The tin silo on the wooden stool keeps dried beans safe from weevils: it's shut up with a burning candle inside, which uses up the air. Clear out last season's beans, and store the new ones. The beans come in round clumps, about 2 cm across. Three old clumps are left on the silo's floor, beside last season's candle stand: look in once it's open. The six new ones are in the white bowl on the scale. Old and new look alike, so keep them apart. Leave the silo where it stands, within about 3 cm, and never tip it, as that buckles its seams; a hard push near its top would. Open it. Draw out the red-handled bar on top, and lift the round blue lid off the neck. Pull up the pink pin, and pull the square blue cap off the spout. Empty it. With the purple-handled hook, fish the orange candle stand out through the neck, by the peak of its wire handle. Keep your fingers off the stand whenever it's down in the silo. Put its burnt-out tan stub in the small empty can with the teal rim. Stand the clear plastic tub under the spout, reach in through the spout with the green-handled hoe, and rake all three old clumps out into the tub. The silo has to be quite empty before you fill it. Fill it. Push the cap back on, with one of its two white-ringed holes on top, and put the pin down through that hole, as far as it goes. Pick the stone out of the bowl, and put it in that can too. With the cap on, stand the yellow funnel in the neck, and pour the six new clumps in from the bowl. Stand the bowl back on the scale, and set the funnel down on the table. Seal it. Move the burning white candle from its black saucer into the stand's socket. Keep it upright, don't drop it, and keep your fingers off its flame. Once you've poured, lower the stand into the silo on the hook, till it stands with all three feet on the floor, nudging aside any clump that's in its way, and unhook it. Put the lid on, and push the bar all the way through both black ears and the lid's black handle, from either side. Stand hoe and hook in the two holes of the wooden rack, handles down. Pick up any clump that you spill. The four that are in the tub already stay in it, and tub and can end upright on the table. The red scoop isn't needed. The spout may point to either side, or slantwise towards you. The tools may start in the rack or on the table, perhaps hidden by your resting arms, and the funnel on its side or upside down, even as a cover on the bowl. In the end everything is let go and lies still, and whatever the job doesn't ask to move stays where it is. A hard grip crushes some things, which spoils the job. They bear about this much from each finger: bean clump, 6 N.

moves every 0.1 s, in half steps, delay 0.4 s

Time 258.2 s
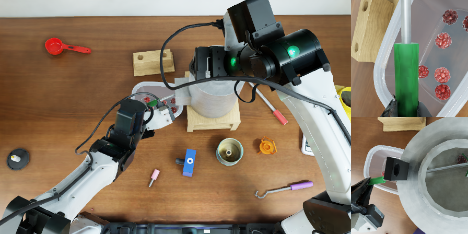C569 R521645338464585539593531519095 L479697335515564575537567436014

L493486509508488499490
L493486509508490499490
L493488507506490501490
L493488507506490501490
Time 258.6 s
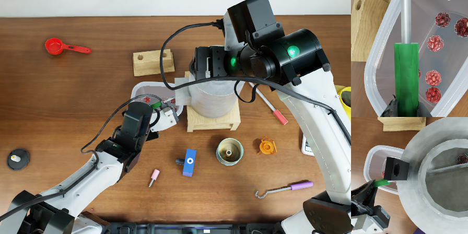C569 R521645338464585539593531519095 L480698334513565575540566436014

L493488507506490499490
L493486507506492499490
L493486507506492499490
L495486507506492499490
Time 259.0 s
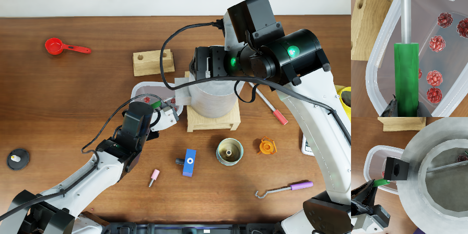C569 R521645338464585539593531519095 L480698335512565575540566437014

L495486507506492499490
L495486507506492499490
L495486507506492499490
L495486507506492499490
L495488507506494501490
L495490505506494501490
L497492505
L498494502
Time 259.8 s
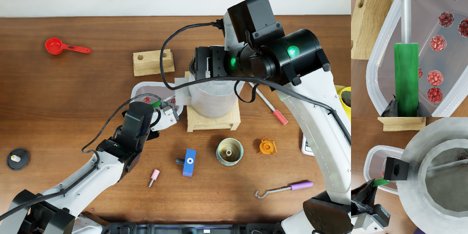C569 R521645338464585539593531519095 L480698335511564576541566438014

L498494500
L500496500
L500496500
L500496500
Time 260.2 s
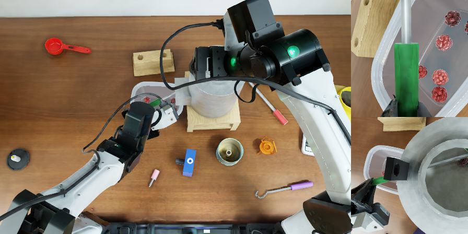C569 R521645338464585539593531519095 L479697335509563577542568440014

L500496500
L500496502
L498496500
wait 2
L500498498497500505490
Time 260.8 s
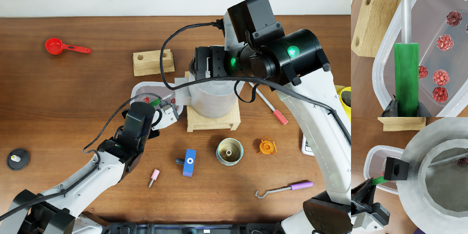C569 R521645338464585539593531519095 L480697336509563577542568440014

L502498498493500511490
L502496500492500515490
L502494502494498517490
L500498502493498521490
L500504500491498523490
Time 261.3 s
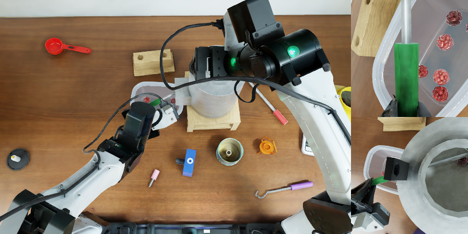C569 R521645338464585539593531519095 L480697335507565576541567439014

L498502500491498523490
L498500500491498523490
L496500503494498517490
L496502503499498510490
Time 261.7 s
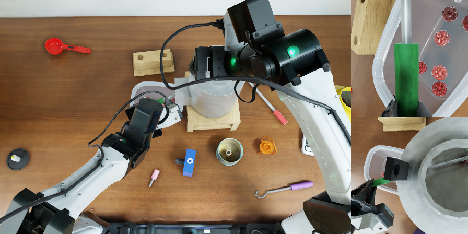C569 R521645338464585539593531519095 L481696335502568573536568436014

L494506501499500506490
L494508499497500506490
L479508497497504505490
L465508495499506504490
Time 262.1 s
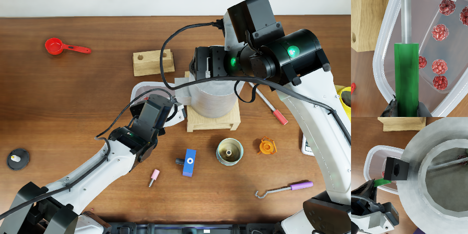C569 R521645338464585539593531519095 L481695335496570571531569434014

L469510492497506505490
L462512485497508505490
L461516483494512503490
L459518483494512503490
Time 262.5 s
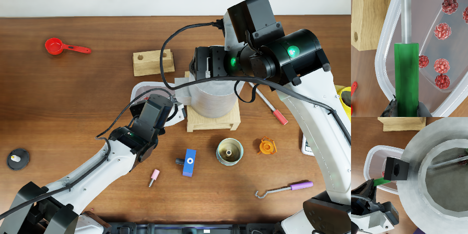C569 R521645338464585539593531519095 L480695336496569572531569435014

L474516486494512503490
L480518485494512503490
L479518483494512503490
L473518484494510501490
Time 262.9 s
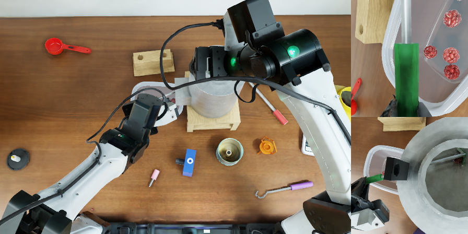C569 R521645338464585539593531519095 L475694336496569573530570435014

L473518484494510501490
L475518483496510501490
L481518482496510503490
L488518484494510503490
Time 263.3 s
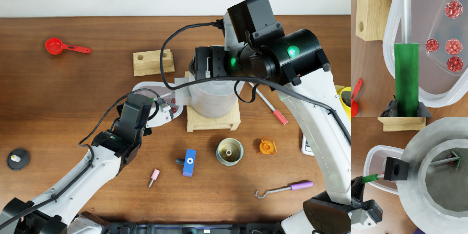C569 R521645338464585539593531519095 L472694335499569573527570434014

L490518485494508503490
L492518487494506501490
L490518487494504501490
L490518487
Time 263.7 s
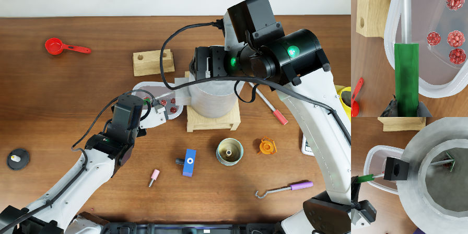C569 R521645338464585539593531519095 L470694335501569573526570434014

L490518487
L490516487
L490518487
L490518487
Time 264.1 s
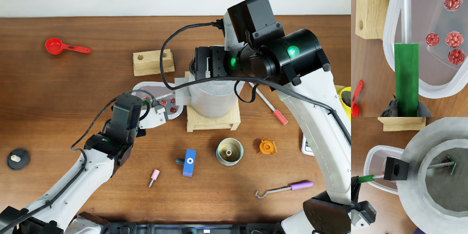C569 R521645338464585539593531519095 L471694335502569573525570433014

L490518487
L490518487
L490518487
L492514487
L495508491
L497506494
L497506496
L497506496
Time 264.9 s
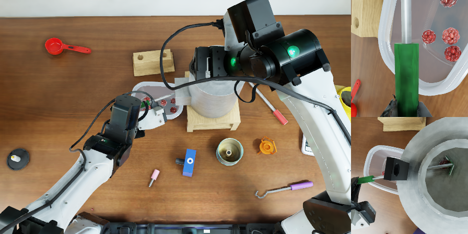C569 R521645338464585539593531519095 L470695334502570572525569432014

L497506496
L497506496
L497506496
L497506496
L497504496
L497504496
L497504496
L497504496
L498504498
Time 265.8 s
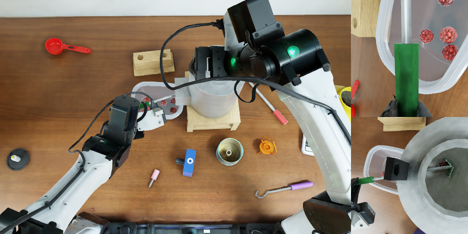C569 R521645338464585539593531519095 L469696333503570571525569432014

L498504498
L498504498
L494504497
L487504496500502502490
L485504496
L483502496500504502490
L484502498498506502490
L484502498498506502490
L488502498498508502490
L487502496500508502490
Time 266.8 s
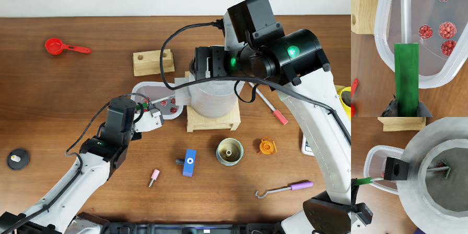C569 R521645338464585539593531519095 L468696333504570571525569432014

L487502496500508502490
L487502496500508502490
L487500496498508502490
L490502497498508502490
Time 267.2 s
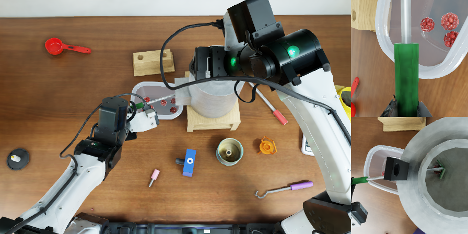C569 R521645338464585539593531519095 L465696333505570571523569431014

L490500497498508502490
L487502496498506500490
L489502495
L489502495
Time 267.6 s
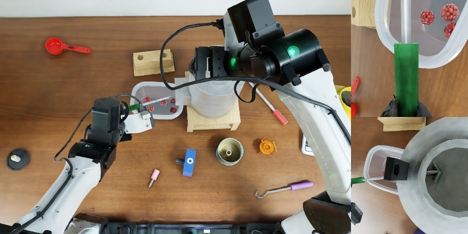C569 R521645338464585539593531519095 L462696332507570571521569431014

L489502495
L489502495
L487502496
L487502496
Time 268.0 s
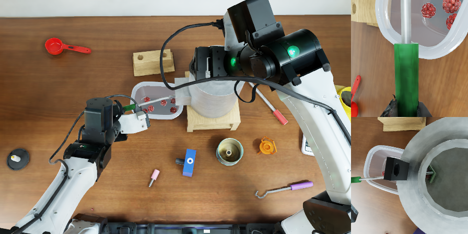C569 R521645338464585539593531519095 L460696332508570571520569430014

L488502498
L488502498
L487502496
L489502495
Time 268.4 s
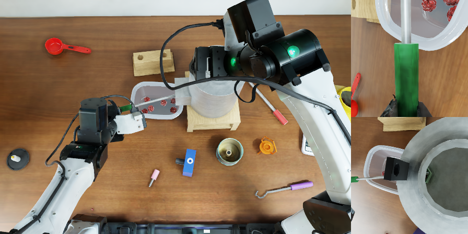C569 R521645338464585539593531519095 L457696332508570571520569430014

L489502495
L488502498
L488502498
L488502498
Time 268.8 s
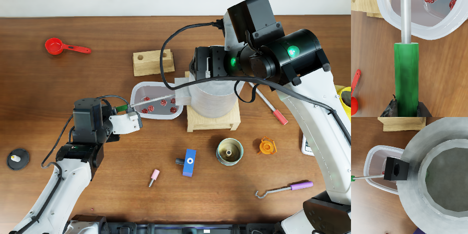C569 R521645338464585539593531519095 L454696332508570571520569430014

L487502496
L490502497
L490502497
L488502498
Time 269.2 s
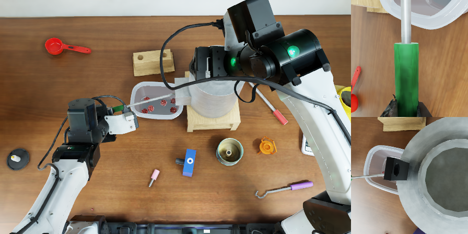C569 R521645338464585539593531519095 L452696332508570571520569430014

L488502498
L488502498
L488502498
L490502497
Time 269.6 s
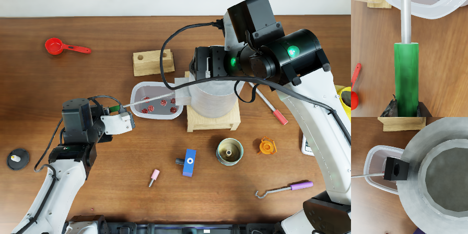C569 R521645338464585539593531519095 L449696332508570571520569430014

L490502497501504494490
L490502497502504488490
L498502498503504490490
L506496503503504492490
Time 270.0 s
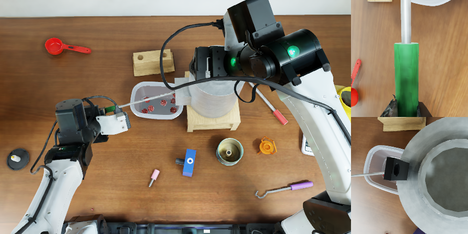C569 R521645338464585539593531519095 L447696332508570571520569430014

L510496503501504494490
L506496503
L506498503
L505498503
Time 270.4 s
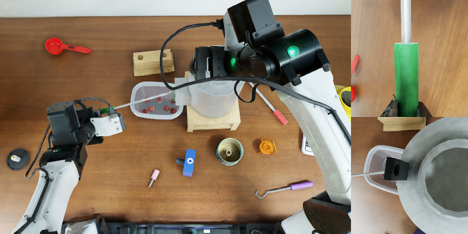C569 R521645338464585539593531519095 L445697331510569571522568430014

L505498503
L505498503
L505498503
L505498503
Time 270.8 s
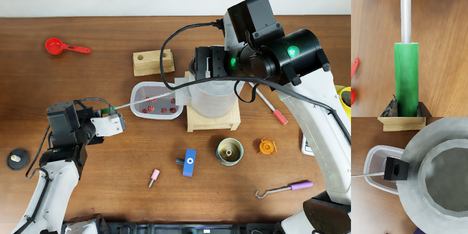C569 R521645338464585539593531519095 L445697331512569571522568430014

L505498503
L503498504
hold
hold
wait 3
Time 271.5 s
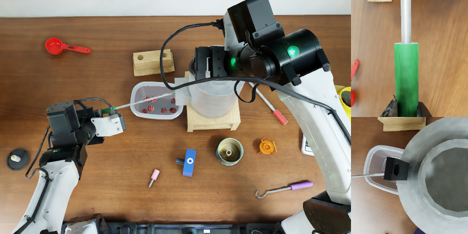C569 R521645338464585539593531519095 L445697331512569571522568430014

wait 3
L500496502
L500496502
L500496502
L500496502
L500496502
L488496502
L476496503500502502490
R499468482495506511500 L464496503
R499436464493512521500 L462494503
R488398445497518537500 L460492502501504496490
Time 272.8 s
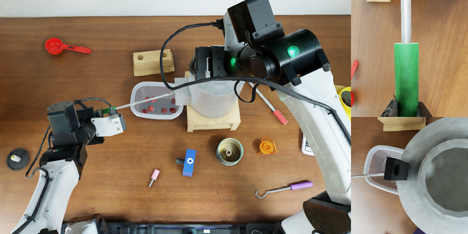C569 R521645338464585539593531519095 L445697331513569571522568430014

R475372435503520550500 L457490498500502488490
R454378420516516558500 L487486492493496467490
R431392409527512563500 L518480485489492449490
R411458414532504552460 L542474484487486437490
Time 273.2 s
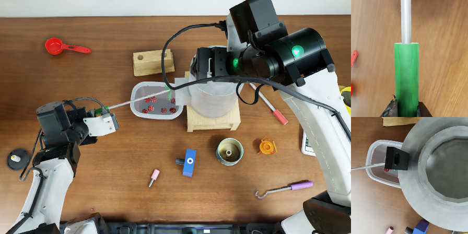C569 R521641335462584537592536513095 L438697331512569571526567430014

R404522433528502539460 L548470481486478429490
R408582466521502517460 L553464476485474425490
R416612492515504504478 L557456474485472423490
R426614506514506496490 L560454469485472421490
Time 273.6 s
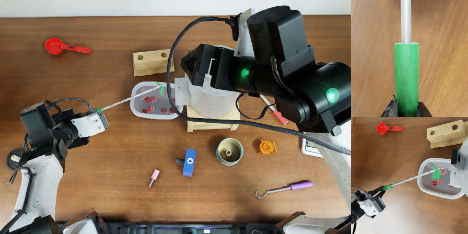C569 R509621323438557554575562522075 L437697328522571567542554428014

R431608512513504492500 L564460465481472420490
R430614520506502485500 L565470459476474418490
R429626524501500480500 L566480452472474415490
R429626524497498476500 L559486457473476421490
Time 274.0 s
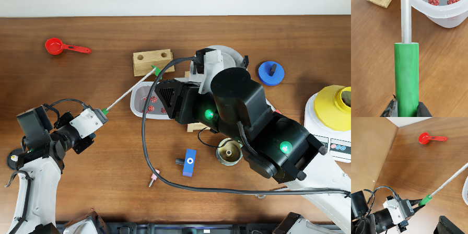C569 R492633318429541558566567534035 L445692324538566565567528432014

R431622524492496475500 L551486463476478429490
R439604523489496477500 L533492475483484450490
R441574524492496483500 L522498481487492467490
R458520518499498494500 L512504486492496483490
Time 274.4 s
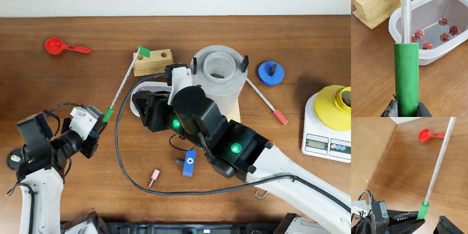C569 R480647321430543558568563536035 L453688320551556566580498440014

R475494510 L509506489495500491490
R486484504 L507508489497500494490
R488484504 L505508489
R490488503 L505508489
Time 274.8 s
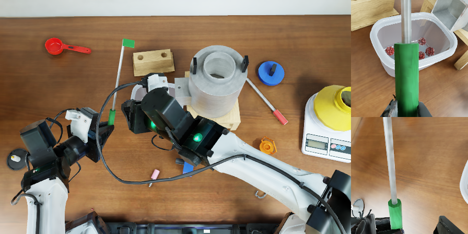C569 R471668324436557552576557532035 L458685317558547566581474448014

R490488503 L503508490
R490488501 L503508490
R490488501 L505510489
R490488501 L505510491
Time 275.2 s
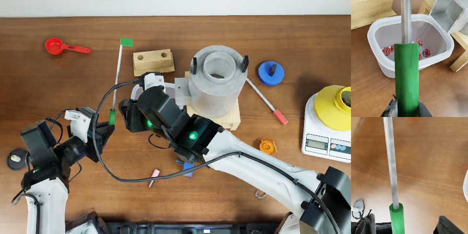C569 R470667325436556552576557532035 L458685317558547566581472448014

R490488503 L505510489
R490488501 L505510489
R492492503 L505510489
R494496503 L505510489
R494496503 L505510489
R494496503 L503506494
R494496503 L501502496
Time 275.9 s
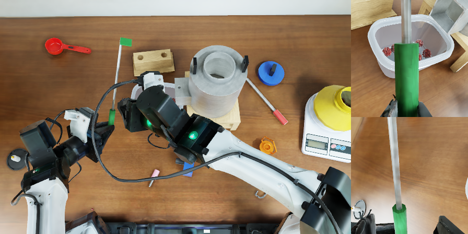C569 R470666324435556552575557533035 L458685317558547566581472449014

R494498503
hold
hold
hold
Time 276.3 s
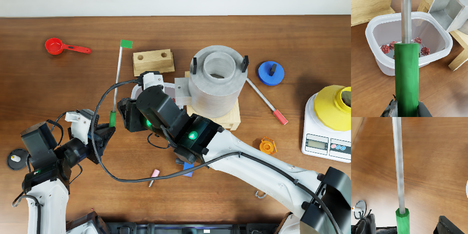C569 R469666325435555552575557533035 L458686316559547566581471449014

hold
hold
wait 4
R489504508499504496500
R478508517501510494500
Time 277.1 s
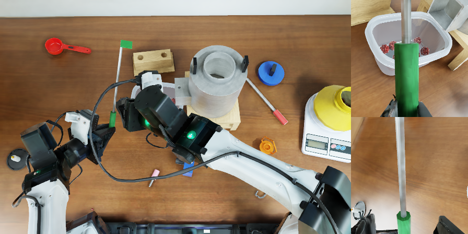C569 R469666325436555553576556533035 L458686316559547566581471449014

R473512524501512494500
R479514523501510496500
R487512522500510498500
R494506515500508500500
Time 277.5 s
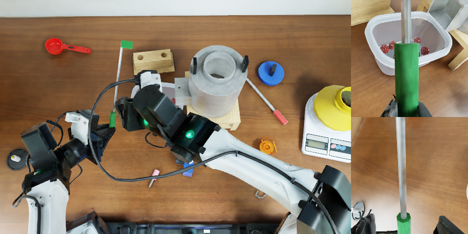C569 R467666326437557553577555533035 L458686316559547566581471448014

R493504511498506502500
R493506511
R491508511
R491510511
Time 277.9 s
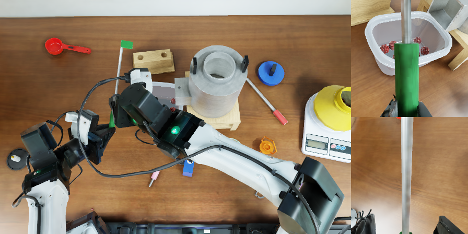C569 R464669329441558556580552531035 L458686316559547566581471448014

R490508514
R494502513
R495498511
R499496508501504506500
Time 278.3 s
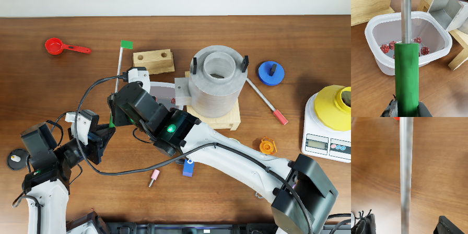C569 R462670330442559556580551531035 L458686316559547566581471448014

R499494508501504506500
R501496506
R503500506
R503498506
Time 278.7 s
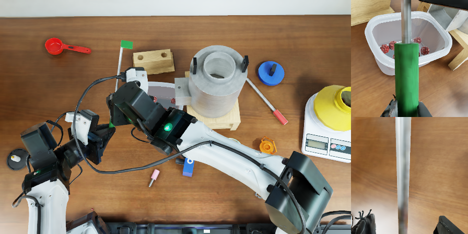C569 R461671331442559556580551530035 L458686316559547566581471448014

R501500504
R503500504
R503500504
R503500504
R503500504
R503500504
R503502504
R502504502
R504504501
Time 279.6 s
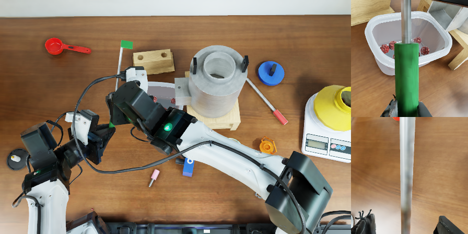C569 R461671331441558557580551531035 L458686316559547566581471448014

R504504501
R504504501
R504504501
R504504501
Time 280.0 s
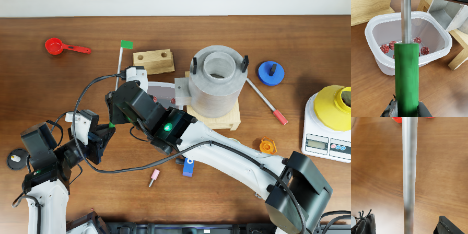C569 R461670331441557557580553530035 L458686316559547566581471448014

R504504501
R504504501
R502504500
R502504498
R502504498
R502506500
R502504500498500498465
R502506498498500498465
R502504498498500498489
R500504498498498500495
R500504498498498500495
R499504496498498500495
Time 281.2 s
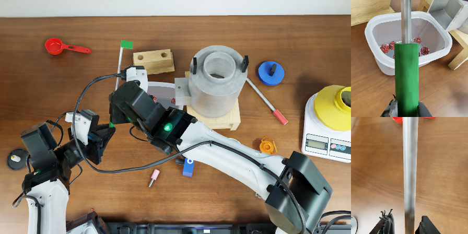C569 R461670331441557557580553529006 L458686316559547566581471448014

R497504494
R497504494
R499504496
R499504496
R499504496 L502500500500500500529
R499504496 L502500500500500500529
R499504496 L502500500498500500521
R499504496
R497504494
R497504496
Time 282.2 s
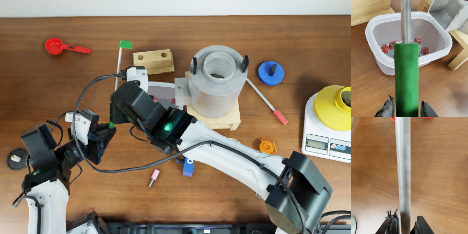C569 R461670331441557557580553529006 L458686316559547566581471448042

R499504496
R499504496
R499504496 L486490490
R499504496 L477482479
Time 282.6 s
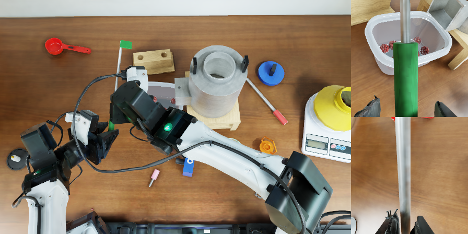C569 R461670331441557557580553529006 L458686315559547566581471449042

R499504496 L469468482509500505500
R500504498 L473458498519504509500
L478460499519506509500
L479464497517506508500
L480466499515506508500
L482468503517506508500
